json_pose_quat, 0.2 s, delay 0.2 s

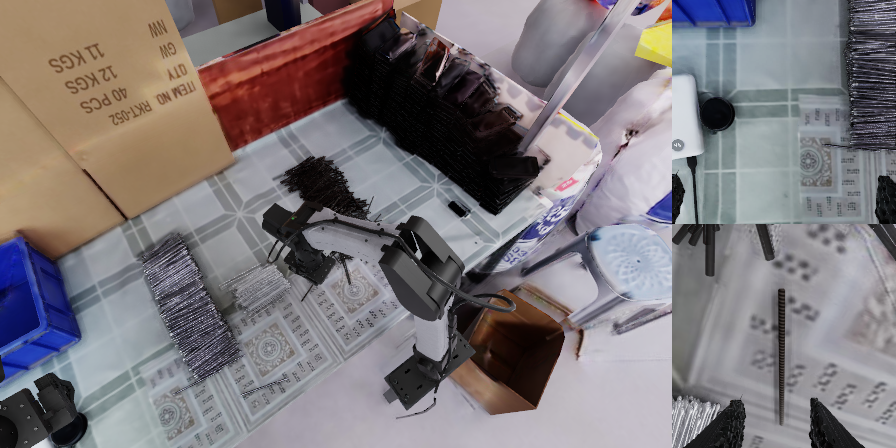R 318 -161 53, 0 1 -100, -92 -39 -1, 34. L 279 311 304, 49 -2 -87, -3 -100 1, 94. Camera 9 -16 861, 42 -30 -86, -57 -82 0
{"right": {"position": [0.318, -0.161, 0.053], "rotation": [0.003, -0.833, 0.553, 0.000], "gripper": 0.034}, "left": {"position": [0.279, 0.311, 0.304], "rotation": [0.007, 0.967, -0.014, 0.253], "gripper": 0.094}}

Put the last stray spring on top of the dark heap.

{"right": {"position": [0.314, -0.161, 0.029], "rotation": [-0.001, -0.831, 0.556, -0.002], "gripper": 0.035}, "left": {"position": [0.279, 0.311, 0.305]}}
